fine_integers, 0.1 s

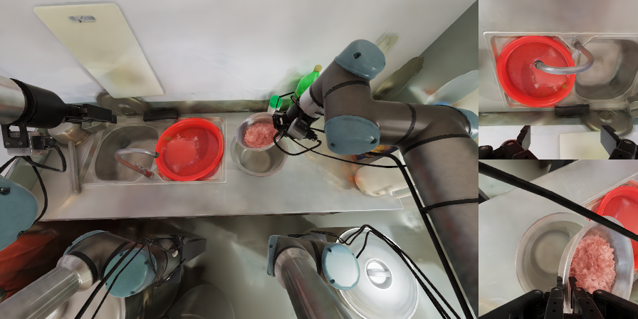R 409 -163 296, 13 23 -96, 48 84 27, 10. L 381 360 430, 48 0 -88, 0 100 0, 87. Camera 102 -9 776, 41 -1 -91, -2 -100 0
40940,-16288,29646,7821,29488,3997,993,38095,35997,43018,-34,26451,44,8710

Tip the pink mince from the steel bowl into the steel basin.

41020,-16265,29618,8065,30412,-285,42,38095,35997,43018,-34,26451,44,8711
